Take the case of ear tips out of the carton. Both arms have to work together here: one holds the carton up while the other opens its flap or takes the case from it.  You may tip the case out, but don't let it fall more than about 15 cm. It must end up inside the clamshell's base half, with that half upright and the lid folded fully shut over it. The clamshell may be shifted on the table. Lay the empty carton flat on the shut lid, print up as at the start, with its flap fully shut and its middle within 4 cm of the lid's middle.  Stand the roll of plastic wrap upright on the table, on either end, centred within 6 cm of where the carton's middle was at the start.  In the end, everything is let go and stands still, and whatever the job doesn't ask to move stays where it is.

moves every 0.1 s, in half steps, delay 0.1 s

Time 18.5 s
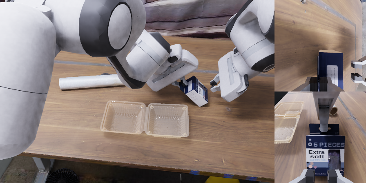C544 R573658419436576508516502599017e576538330 L549662425571570490569428490003e475551347

R524392498508496525500 L484382481494500460498
R503390488510494523500 L461382466496500456498
R470420475510494521500 L435412446496502458498
R444448461508494517500 L417438429496502462498
R427470453507496515500 L412458422497502466498
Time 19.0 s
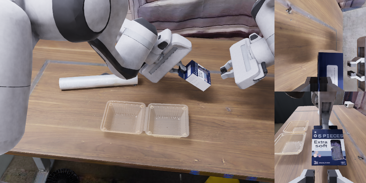C544 R573640416425565508513503599017e580532323 L542646424586551489550414495003e465544345

R419480451508496517500 L412464420499502468498
R417482452510498517500 L414466420499500468498
R417482452510498517500 L416464421501500468498
R438484464509500513500 L440466435502500474498
R434482464509500513500 L440464437502498474498
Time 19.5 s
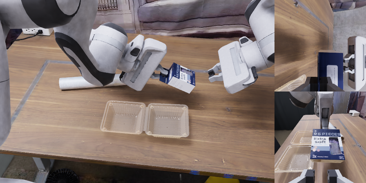C544 R561638408419558507511503599017e578528318 L527644415592538488538408497003e456539342

R430482464509500513500 L438464436503498472498
R420480459509500515500 L427462432503498470498
R435484468509500511500 L440466443504498474498
R431484466509500511500 L434466444504496474498
R426482465509500513500 L432466442503496472498
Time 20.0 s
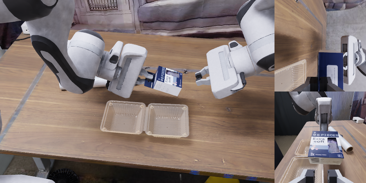C544 R549635401415552506510504599017e576525314 L515642408596526488527404499003e449536340

R416482462509502513500 L424464437503496470498
R433486468509502511500 L439468447504496476498
R433486468509502509500 L439468449504496476498
R437488472511502509500 L445468451504496478498
R439488474511502509500 L447468451504498478498
